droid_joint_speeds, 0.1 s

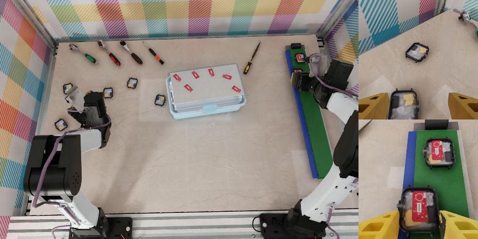R joints -17 118 73 2 -19 -12, 517 -416 57, 75 9 -66, 7 -100 -6, 36. L joints 0 109 43 34 -38 -26, 431 404 59, 67 61 -42, 70 -71 7, 55. Camera 28 38 902, 36 1 -93, -2 -100 -2

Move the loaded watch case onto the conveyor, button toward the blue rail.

[0.01, 0.01, 0.00, 0.00, 0.03, 0.00, 1.00, 0.00, -0.01, 0.02, -0.05, -0.01, 0.00, 0.40]
